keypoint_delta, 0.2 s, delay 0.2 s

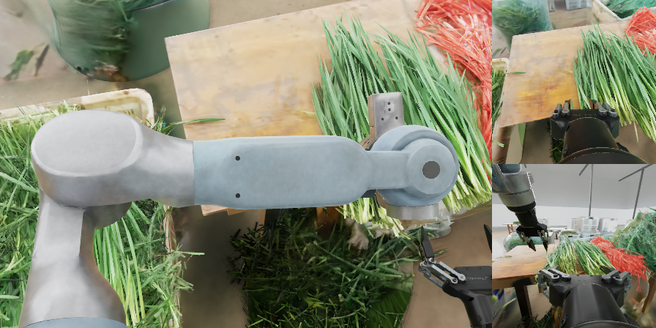R 343 703 215, -3 23 97, 100 0 4, 104. L 179 715 355, -4 87 49, 100 0 8, 46. Camera 820, 0 91 42, 100 0 0

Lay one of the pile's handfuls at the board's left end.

L534503511501499502492498499
